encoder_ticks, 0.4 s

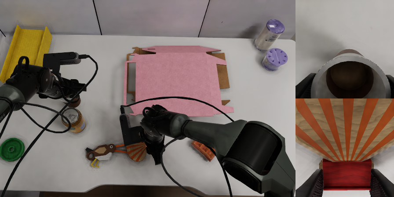R joints 52 118 -69 -3 45 -44, 219 -18 33, 0 0 -100, 98 19 0, 44. L joints -10 96 -58 2 38 -12, 356 257 132, 30 -2 -95, 1 -100 2, 62. Camera 10 5 863, 40 -1 -91, 0 -100 1
2637,3392,1264,2018,2562,1544,44,1935,3139,1386,2073,2482,1908,62

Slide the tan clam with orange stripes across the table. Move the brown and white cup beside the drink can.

2580,3329,1374,2011,2516,1482,33,1852,3225,1339,2122,2475,1779,51
